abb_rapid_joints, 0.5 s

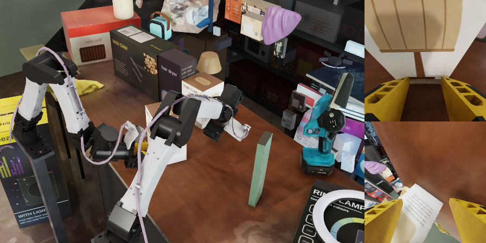R joints 16 141 110 -19 -20 97, 574 -79 49, 49 50 -71, -78 -10 -62, 85. L joints -66 119 41 50 -44 -21, 280 -32 40, 90 -29 -33, -31 -95 0, 57. Camera -256 -856 884, 52 62 -59, 77 -64 0
T_ROB_R: MoveAbsJ [16.3,140.6,109.8,-18.6,-19.5,97.3], vmax, fine, tool0;
T_ROB_R: g_MoveTo 85.1;
T_ROB_L: MoveAbsJ [-66.1,119.2,40.6,50.2,-44.2,-21.2], vmax, fine, tool0;
T_ROB_L: g_MoveTo 57.0;

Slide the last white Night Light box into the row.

T_ROB_R: MoveAbsJ [14.1,133.3,111.4,-29.0,-9.6,91.7], vmax, fine, tool0;
T_ROB_R: g_MoveTo 86.0;
T_ROB_L: MoveAbsJ [-57.7,126.0,54.9,43.8,-40.7,-17.9], vmax, fine, tool0;
T_ROB_L: g_MoveTo 56.1;
